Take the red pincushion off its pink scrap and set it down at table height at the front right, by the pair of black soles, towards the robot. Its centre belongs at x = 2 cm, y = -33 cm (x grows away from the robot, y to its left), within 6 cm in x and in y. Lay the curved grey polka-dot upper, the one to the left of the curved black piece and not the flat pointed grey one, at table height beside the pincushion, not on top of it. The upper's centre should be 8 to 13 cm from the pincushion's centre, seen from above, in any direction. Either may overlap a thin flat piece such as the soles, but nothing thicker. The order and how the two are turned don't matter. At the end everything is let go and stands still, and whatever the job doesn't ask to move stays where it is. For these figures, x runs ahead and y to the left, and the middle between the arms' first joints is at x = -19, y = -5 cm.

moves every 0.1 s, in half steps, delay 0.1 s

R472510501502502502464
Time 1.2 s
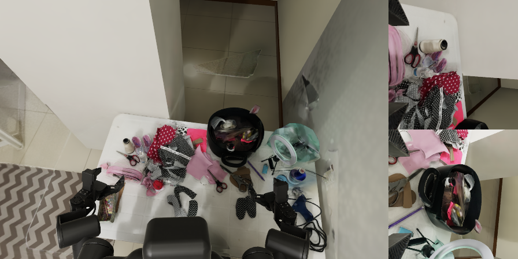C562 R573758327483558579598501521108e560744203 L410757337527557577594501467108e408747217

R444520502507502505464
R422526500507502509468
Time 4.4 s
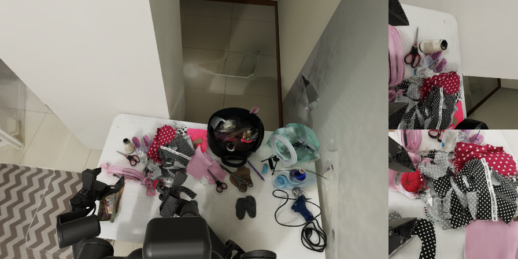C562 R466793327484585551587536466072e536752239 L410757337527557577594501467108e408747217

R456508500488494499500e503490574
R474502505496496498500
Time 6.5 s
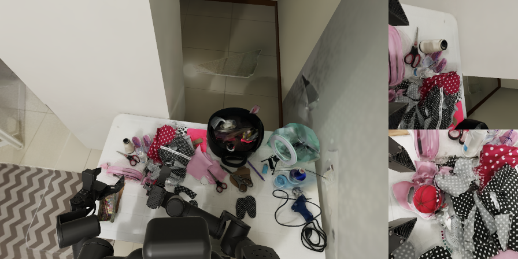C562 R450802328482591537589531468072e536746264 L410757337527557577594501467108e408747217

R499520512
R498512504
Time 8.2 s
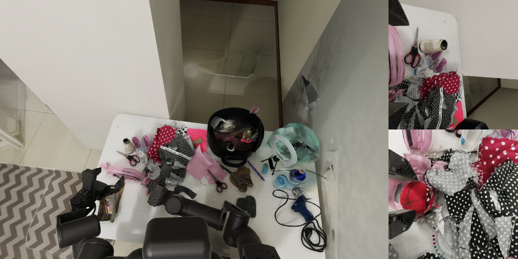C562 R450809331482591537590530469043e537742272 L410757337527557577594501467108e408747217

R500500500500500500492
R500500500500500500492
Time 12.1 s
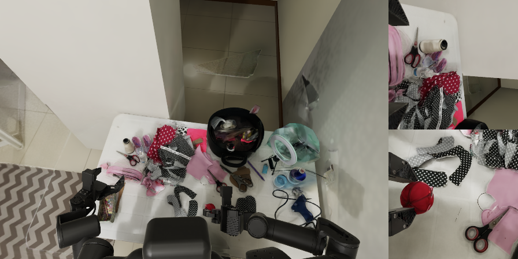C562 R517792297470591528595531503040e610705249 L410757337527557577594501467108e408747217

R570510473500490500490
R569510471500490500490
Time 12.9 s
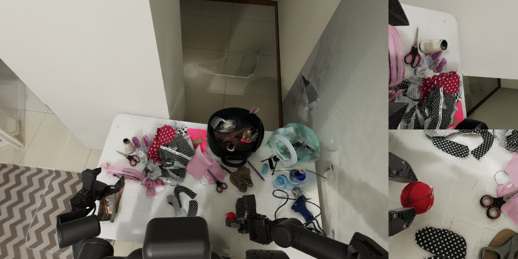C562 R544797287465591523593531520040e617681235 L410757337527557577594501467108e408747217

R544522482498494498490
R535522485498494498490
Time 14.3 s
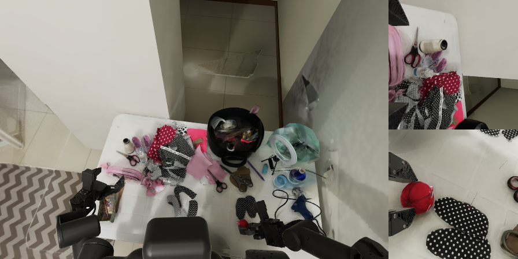C562 R559809281463591517589530533040e617680234 L410757337527557577594501467108e408747217

hold
hold
R500500500500498500527
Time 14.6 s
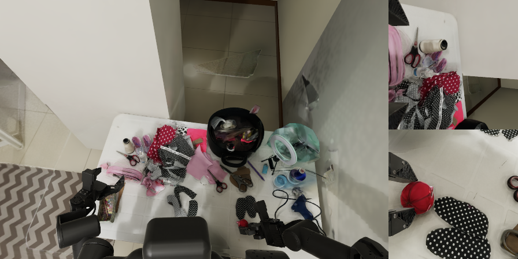C562 R559809281463591517589530533040e617680234 L410757337527557577594501467108e408747217

R500498500500498500527
R504466498500498500522
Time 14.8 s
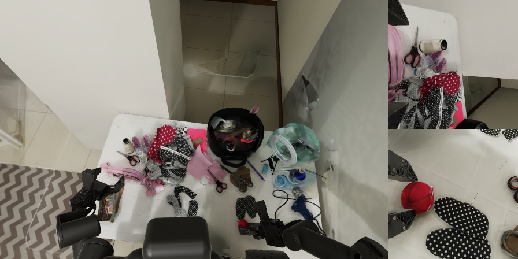C562 R559809281463591517589530533051e617680234 L410757337527557577594501467108e408747217

R504434498502496500509
R491426509504490498500
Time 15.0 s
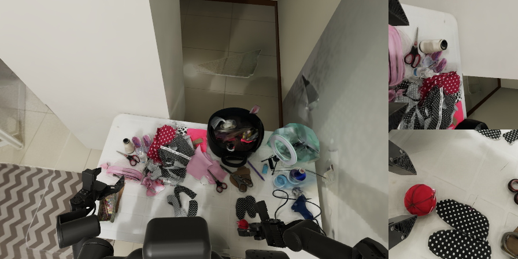C562 R559805280462591516589531534065e617677233 L410757337527557577594501467108e408747217

R474434517504486496500
R454446527508480495500
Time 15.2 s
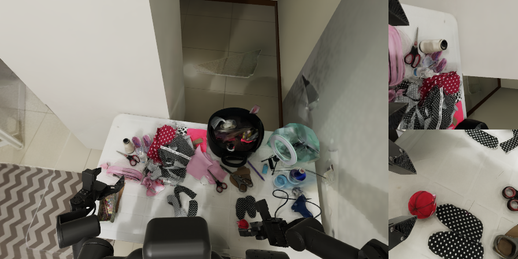C562 R557798280463592515588530538066e617673231 L410757337527557577594501467108e408747217

R447454529508478495500
R437466530508476495500
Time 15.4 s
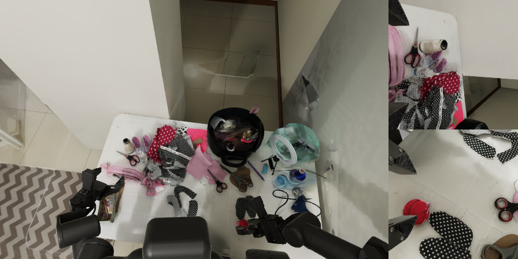C562 R553794282464592514586527544066e617673232 L410757337527557577594501467108e408747217

R433472533508474495500
R431480533508472497500
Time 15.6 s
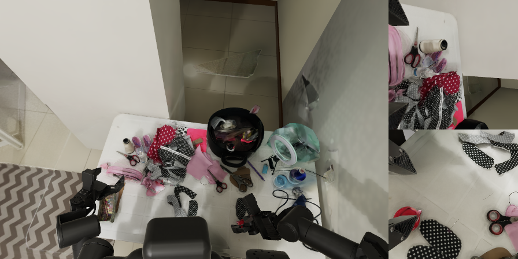C562 R548791284465593512582524551066e617677235 L410757337527557577594501467108e408747217

R429484535508472497500
R429490533508474495500
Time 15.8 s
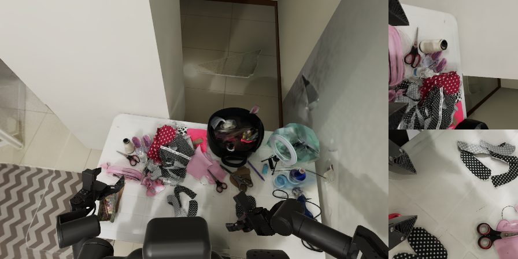C562 R541790287465593511577522560066e617683239 L410757337527557577594501467108e408747217

R429492535508474497500
R431496535508476497500
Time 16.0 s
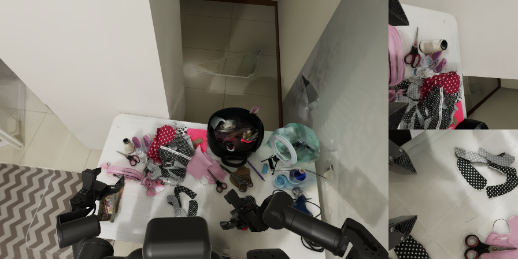C562 R534789289466594509572519567066e615690245 L410757337527557577594501467108e408747217

R433498535508476495500
R431502533508476495500e452580565
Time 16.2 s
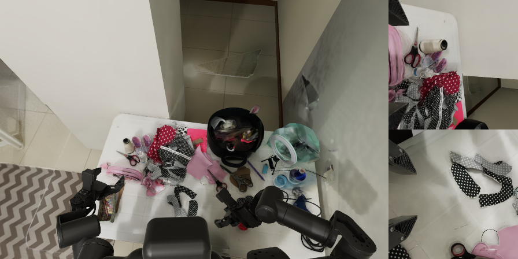C562 R528789292467594509566517573066e612697252 L410757337527557577594501467108e408747217

R431504533508476495500e446574566
R429506529506476497500
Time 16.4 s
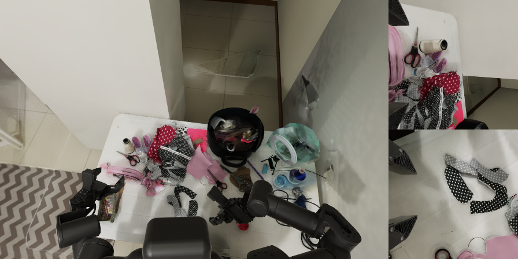C562 R522790295468595508560513579066e607705259 L410757337527557577594501467108e408747217

R430508527506476497500
R434510529506478495500
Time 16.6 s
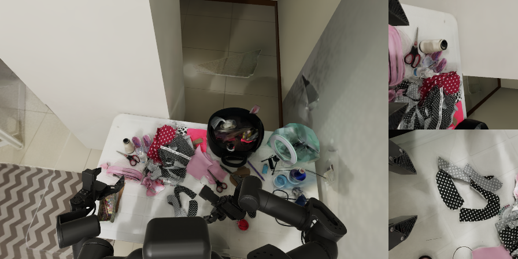C562 R515791298469595507553511584066e601711265 L410757337527557577594501467108e408747217

R434512527506478495500
R434512529506478495500
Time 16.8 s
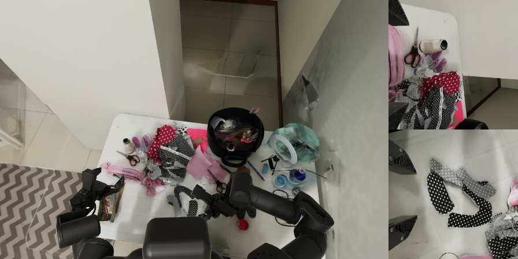C562 R508792300470595506546509588066e595715271 L410757337527557577594501467108e408747217

R434514527506478495500e437498571
R434516527506480495500e439486570
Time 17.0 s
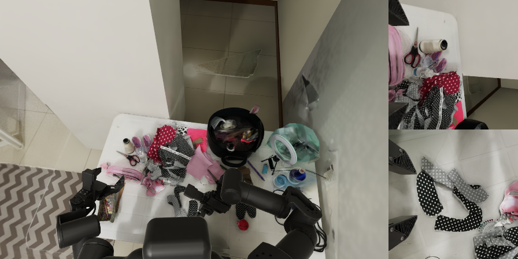C562 R501794303471595506540507592066e589717277 L410757337527557577594501467108e408747217

R440518528505480493500
R440518526505480493500
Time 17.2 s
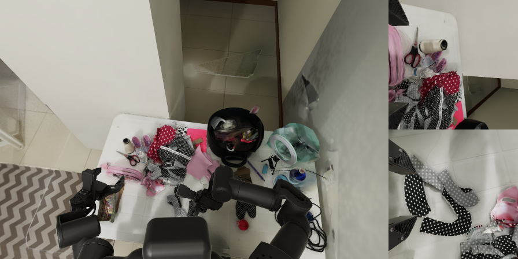C562 R495795305472596506533504594066e582716284 L410757337527557577594501467108e408747217

R438520522505480493500
R438522520504482496500e432480549
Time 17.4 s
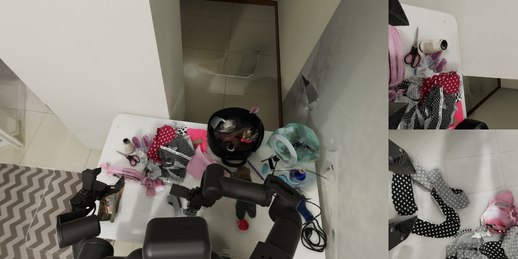C562 R489797308473596505527502596066e575716289 L410757337527557577594501467108e408747217

R440524522504484496500e434474547
R470514521504490496500
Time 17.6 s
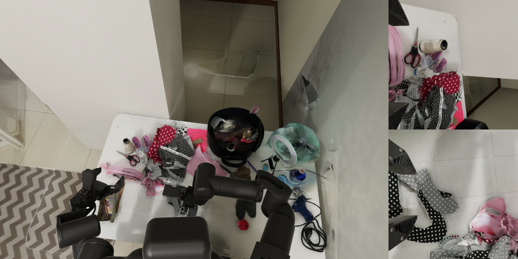C562 R482800309474596504521501598066e569715293 L410757337527557577594501467108e408747217

R471514513502492498500
R467518513502492498500
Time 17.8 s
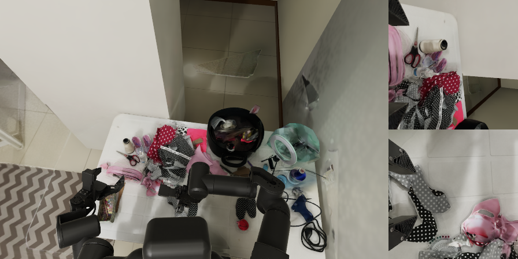C562 R479801311475597504518500598066e564713296 L410757337527557577594501467108e408747217

R463516512502492498500
R481508508e474484517
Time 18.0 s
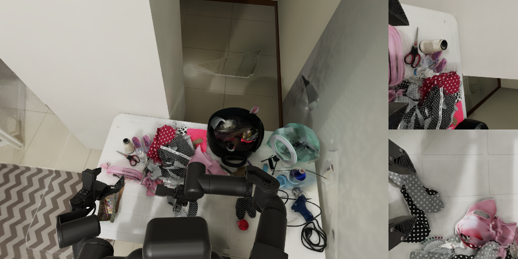C562 R475803312475597504515500599066e561713297 L410757337527557577594501467108e408747217

R485510508e479484514
R487512511504498498500
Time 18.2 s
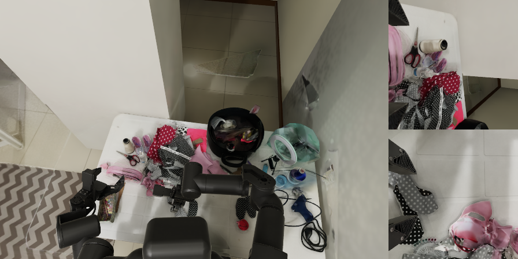C562 R473804312475597504514500599066e558712298 L410757337527557577594501467108e408747217

R485510508
R486508505
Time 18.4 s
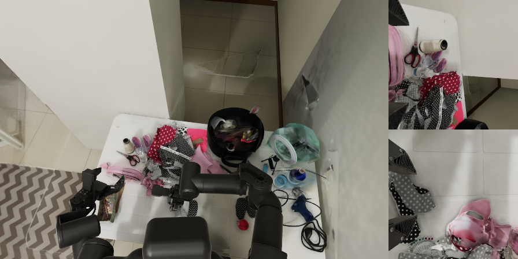C562 R471805313476597505513499599066e556711299 L410757337527557577594501467108e408747217

R488508505
R490508503500498500500
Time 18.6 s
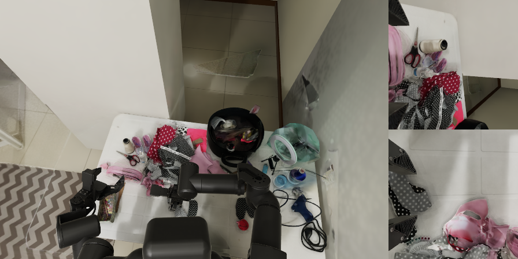C562 R470806314476597505513498599066e555711299 L410757337527557577594501467108e408747217

R490508501
R490508503
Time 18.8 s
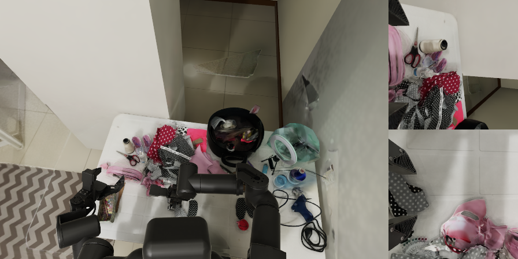C562 R469807314475597505513498599066e553711299 L410757337527557577594501467108e408747217

R492504503
R496502502
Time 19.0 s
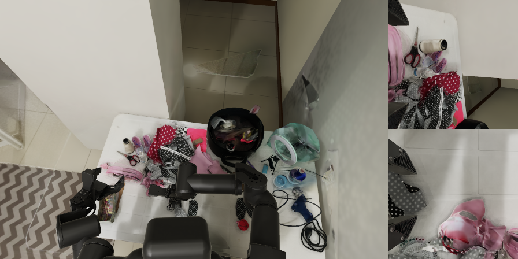C562 R468807314475597505512498599066e552712300 L410757337527557577594501467108e408747217

hold
hold
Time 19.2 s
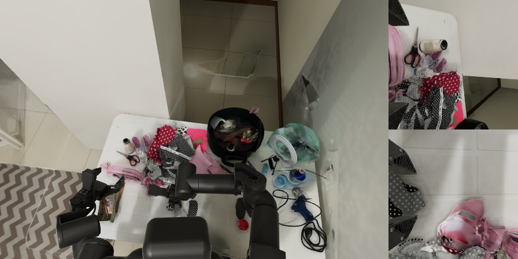C562 R468807314476597505512498599066e552712300 L410757337527557577594501467108e408747217

hold
R498510500500498498500
R494518501
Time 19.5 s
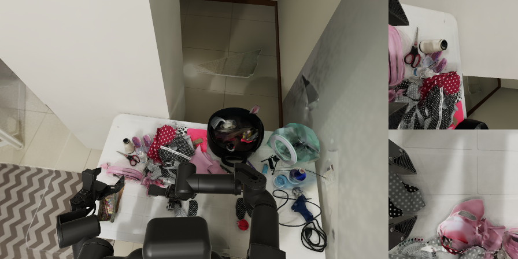C562 R468808314476597505512498599066e552712300 L410757337527557577594501467108e408747217

R494518501
R496510500
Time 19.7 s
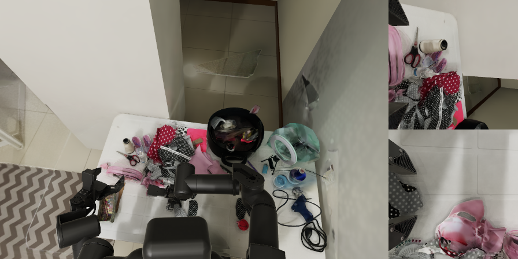C562 R467810315476597505512498599066e550712300 L410757337527557577594501467108e408747217

R500510498
R500512498
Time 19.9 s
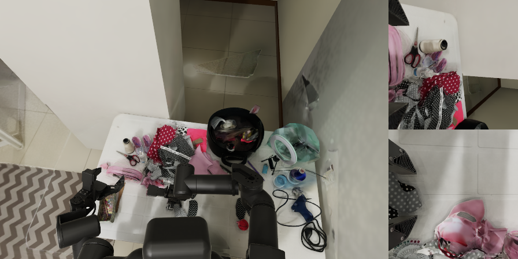C562 R466810315476597505512498599066e550712299 L410757337527557577594501467108e408747217

R500516498
R500516498
